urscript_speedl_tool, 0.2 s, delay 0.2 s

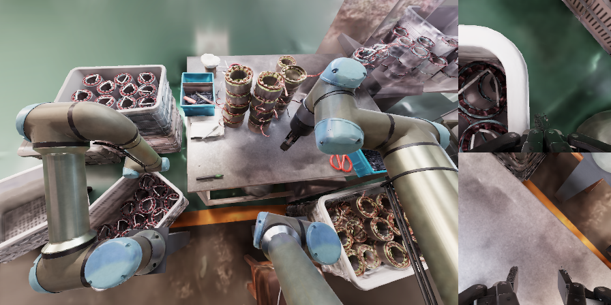R 253 512 287, 1 100 1, -65 1 -76, 48. L -480 1056 376, 0 100 1, 59 -1 80, 0. Camera 1496, 5 90 43, 100 -5 0

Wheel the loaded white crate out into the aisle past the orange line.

speedl(in_tool([0.000, 0.000, 0.000, 0.00, 0.00, 0.00]), a=5) # right
rq_move(114) # right
speedl(in_tool([0.010, -0.029, -0.001, -0.02, -0.01, -0.07]), a=5) # left
rq_move(255) # left
